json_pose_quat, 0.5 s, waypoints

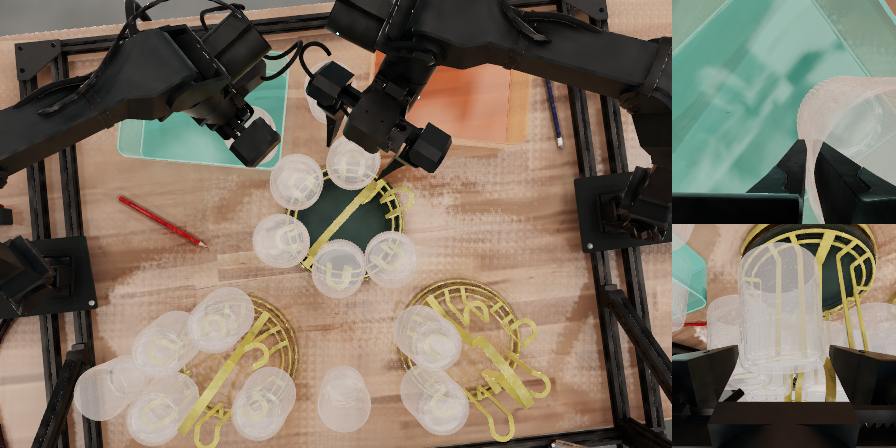R 116 -38 163, -51 42 -75, -64 -77 1, 78. L 210 136 91, 8 -10 -99, -79 -61 0, 3. Camera 0 9 799, 4 -1 -100, -11 -99 1
{"right": {"position": [0.116, -0.038, 0.163], "rotation": [0.117, -0.880, 0.316, 0.334], "gripper": 0.078}, "left": {"position": [0.210, 0.136, 0.091], "rotation": [0.029, 0.897, -0.438, 0.059], "gripper": 0.003}}

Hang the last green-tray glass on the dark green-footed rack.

{"right": {"position": [0.110, -0.046, 0.240], "rotation": [0.276, -0.762, 0.353, 0.467], "gripper": 0.080}, "left": {"position": [0.198, 0.132, 0.228], "rotation": [0.210, 0.819, -0.461, 0.270], "gripper": 0.000}}
